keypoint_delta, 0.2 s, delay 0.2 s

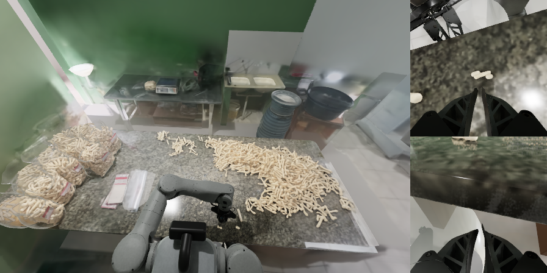R 140 1187 177, -16 58 80, 98 0 19, 11. L 120 1072 268, -3 96 -28, -95 7 31, 11. Camera 1112, 1 73 68, 100 -1 0

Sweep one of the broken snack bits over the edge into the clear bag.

R506501499509500501489500497 L500500501505500499497500501
